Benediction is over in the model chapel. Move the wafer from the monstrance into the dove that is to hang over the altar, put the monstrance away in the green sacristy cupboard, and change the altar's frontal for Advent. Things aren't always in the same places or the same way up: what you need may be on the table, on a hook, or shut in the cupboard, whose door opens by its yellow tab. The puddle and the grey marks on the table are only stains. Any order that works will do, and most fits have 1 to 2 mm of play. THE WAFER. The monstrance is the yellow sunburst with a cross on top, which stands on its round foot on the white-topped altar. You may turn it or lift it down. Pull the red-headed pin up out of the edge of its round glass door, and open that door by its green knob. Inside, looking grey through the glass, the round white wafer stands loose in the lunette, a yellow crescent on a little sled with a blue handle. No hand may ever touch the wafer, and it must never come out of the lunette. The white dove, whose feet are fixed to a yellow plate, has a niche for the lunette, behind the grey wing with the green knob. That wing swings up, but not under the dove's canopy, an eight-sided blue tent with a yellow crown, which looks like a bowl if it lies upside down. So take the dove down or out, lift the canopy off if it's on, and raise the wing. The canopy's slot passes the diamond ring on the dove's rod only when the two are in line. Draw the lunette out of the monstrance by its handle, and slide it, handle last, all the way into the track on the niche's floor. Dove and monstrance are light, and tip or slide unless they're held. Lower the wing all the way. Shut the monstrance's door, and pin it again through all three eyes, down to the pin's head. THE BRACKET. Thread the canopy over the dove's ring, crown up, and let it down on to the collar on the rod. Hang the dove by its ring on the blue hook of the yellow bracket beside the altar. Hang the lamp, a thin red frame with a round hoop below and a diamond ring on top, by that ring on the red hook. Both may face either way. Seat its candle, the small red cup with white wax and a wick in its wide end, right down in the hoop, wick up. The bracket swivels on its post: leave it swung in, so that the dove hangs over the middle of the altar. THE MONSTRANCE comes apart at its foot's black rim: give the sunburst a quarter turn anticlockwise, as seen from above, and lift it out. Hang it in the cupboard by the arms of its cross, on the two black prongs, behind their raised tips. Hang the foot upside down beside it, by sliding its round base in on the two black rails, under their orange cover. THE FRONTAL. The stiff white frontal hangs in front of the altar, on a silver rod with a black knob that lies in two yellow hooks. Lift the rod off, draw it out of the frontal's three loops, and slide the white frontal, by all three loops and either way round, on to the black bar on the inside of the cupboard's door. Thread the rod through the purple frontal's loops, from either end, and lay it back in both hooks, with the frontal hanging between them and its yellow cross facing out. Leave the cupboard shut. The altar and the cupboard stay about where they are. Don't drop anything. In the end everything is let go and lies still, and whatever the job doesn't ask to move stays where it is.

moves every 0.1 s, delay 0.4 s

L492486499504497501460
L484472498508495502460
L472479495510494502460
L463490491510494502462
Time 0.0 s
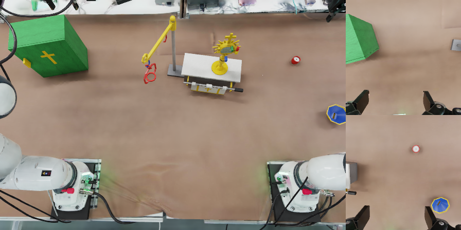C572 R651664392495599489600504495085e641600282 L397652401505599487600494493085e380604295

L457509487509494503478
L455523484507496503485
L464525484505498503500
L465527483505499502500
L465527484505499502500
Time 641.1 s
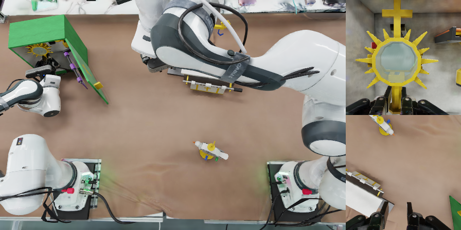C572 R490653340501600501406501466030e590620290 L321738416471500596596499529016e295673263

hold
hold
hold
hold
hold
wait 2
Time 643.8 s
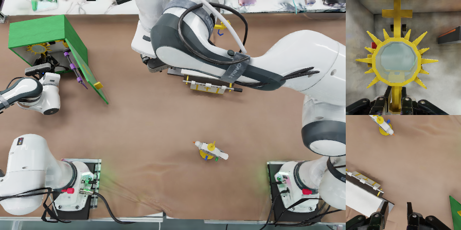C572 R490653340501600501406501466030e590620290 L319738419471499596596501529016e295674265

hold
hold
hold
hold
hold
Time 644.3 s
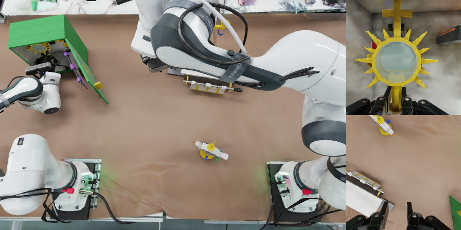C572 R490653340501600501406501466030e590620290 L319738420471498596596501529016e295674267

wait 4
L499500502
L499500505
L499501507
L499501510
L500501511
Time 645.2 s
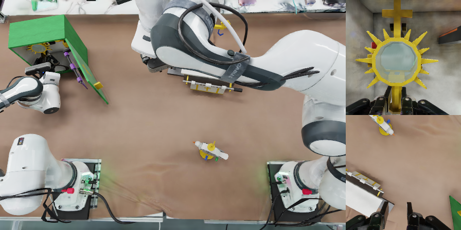C572 R490653340501600501406501466030e590620290 L319738420471499596596500529016e295674267

L500501512
L500501512
L500501513
L500501511
L501501509
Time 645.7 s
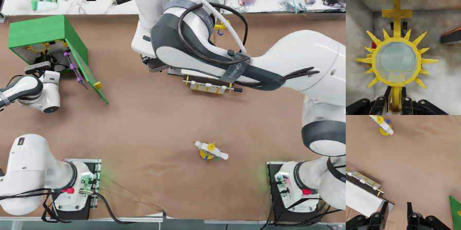C572 R490653340501600501406501466030e590620290 L318738421470499596596500530016e295673268

L501501507
L502501505
L502501505
L502501504
L502501504
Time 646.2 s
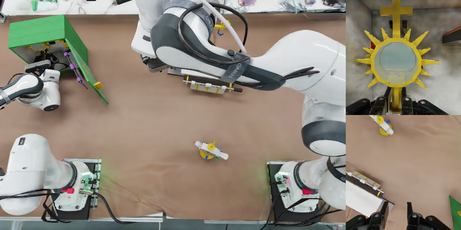C572 R490653340501600501406501466030e590620290 L317738423470498595595500530016e295673270

L502501504
L502501504
L502501504
L502501503
L502501503
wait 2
L501502498
L501502497
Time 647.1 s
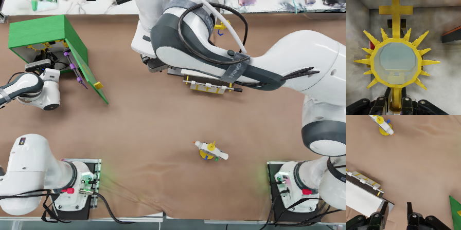C572 R490653340501600501406501466030e590620290 L317738424471499596596500529016e295673271

L501502497
L501502497
L501502497
L501502497
L501502497
L501501497
L501501497
L501501498
L501500498
L500500498
L501500498
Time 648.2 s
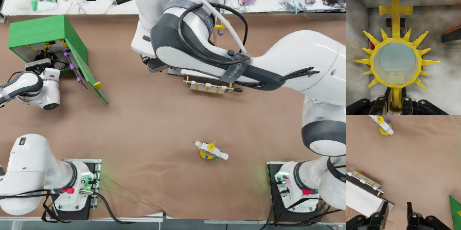C572 R490653340501600501406501466030e590620290 L318738425471499596596500529016e296673272

L501500498
L500500498
L501500498
L501500498
L500500498
L500500498
L501500498
L501500498
L500500498
L501500496499500499490
L501500494498500499490
L501500492497500499490
L501498491496500499490
L501496490496499500490
L500496488495499500490
L500496487495499501490
L500496486495499501490e499490487
L499495488496500501490e499491488
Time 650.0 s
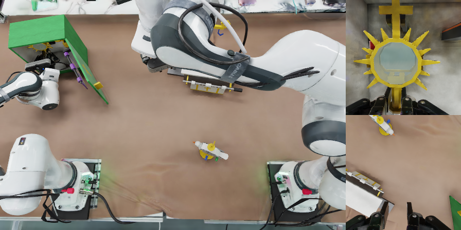C572 R490653340501600501406501466030e590620290 L318739424472502596596499528016e295673271

L499495489497500502490
L499495491
L499495493
L499495494
L499495494
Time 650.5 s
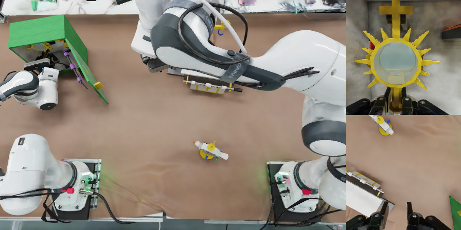C572 R490653340501600501406501466030e590620290 L318740423472507596596499528016e295672269

L499495494
L499495494
L499495495
L499495496
L499495498
L499496499
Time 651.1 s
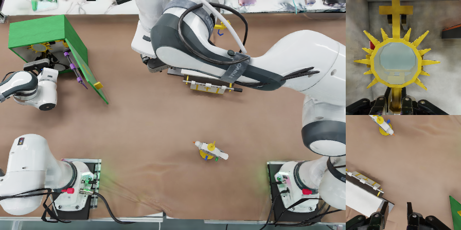C572 R490653340501600501406501466030e590620290 L318740422472508596596499528016e295672268

L499497500
L499497500
L499497500
L499497500
L499497500
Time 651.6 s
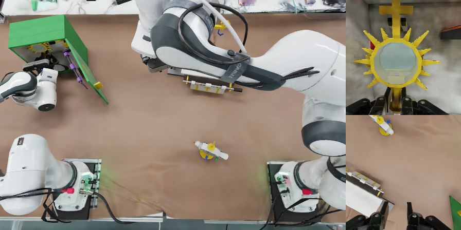C572 R490653340501600501406501466030e590620290 L318739421472509596596501528016e295671267

L498497500
L498497500
L498498500
L498498500
hold
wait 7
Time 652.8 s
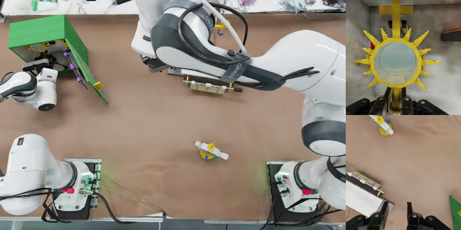C572 R490653340501600501406501466030e590620290 L318738421472508596596501528016e295670267

L500501502
L500501504
L500501505500499500490
L500501507
L500502509
L500502510e500509507
L500502509e500509506
L499502509
L499503508
L499504508
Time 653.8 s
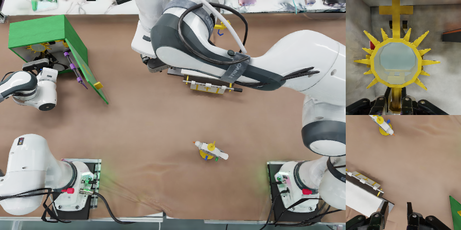C572 R490653340501600501406501466030e590620290 L318738421471508595596501529016e295670267

L499504508
L499504508
L499504508
L499504508
L499504508
L500504507
L501504505
L501504503
L500504501
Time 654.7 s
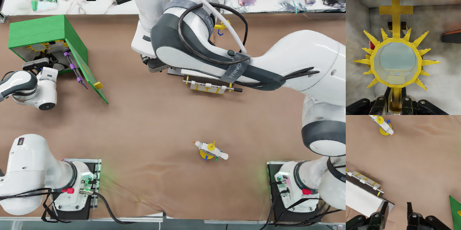C572 R490653340501600501406501466030e590620290 L318737422470508595596501529016e295670268

L500503500
L501503499
L501503499
L501503499
L501503499
